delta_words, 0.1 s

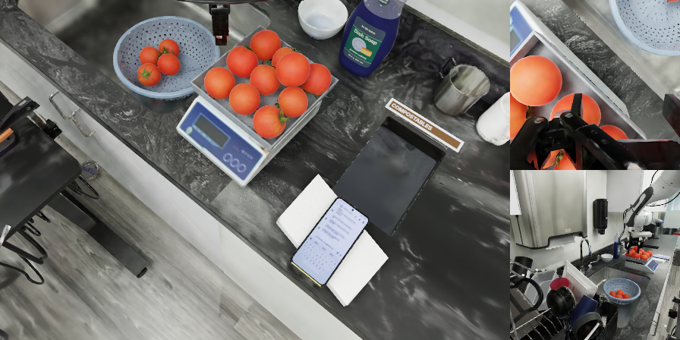R -35 518 531, 1 100 -2, -7 2 100, 77. Camera 672, 5 91 41, 100 -6 0

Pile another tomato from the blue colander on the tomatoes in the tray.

R left 38 down 27 away 17 tipaway 3 ccw 12 tipleft 5 close 1
